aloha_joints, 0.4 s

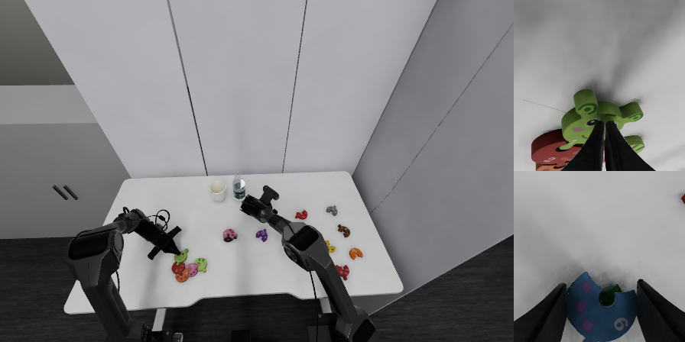R joints 38 138 -108 -37 67 98, 467 -112 42, 42 -41 -81, -71 -70 -2, 49. L joints 13 117 -65 -31 65 -9, 303 269 27, -19 -51 -84, 67 -69 27, 0. Camera -81 -15 880, 69 -4 -72, -5 -100 1
[0.227, 2.046, -1.131, -0.540, 1.133, -0.158, 0.00, 0.655, 2.416, -1.887, -0.652, 1.161, 1.704, 0.49]

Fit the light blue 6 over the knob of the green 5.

[0.223, 2.051, -1.125, -0.530, 1.119, -0.160, 0.00, 0.658, 2.399, -1.882, -0.659, 1.156, 1.701, 0.38]
